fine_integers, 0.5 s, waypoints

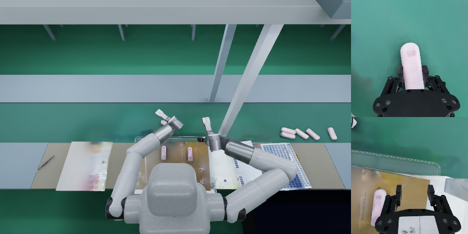R 438 -181 158, 52 9 -85, 16 -99 0, 45. L 618 69 25, 47 29 -83, 75 -63 20, 32. Camera -84 -6 1233, 54 1 -84, 1 -100 0
43800,-18091,15824,-29698,-2443,-8451,4507,61784,6863,2459,-26476,-13212,-8904,3170

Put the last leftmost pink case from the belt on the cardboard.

43827,-18115,15824,-29702,-2462,-8459,4622,56735,5396,8677,-28923,-8557,-9241,1821
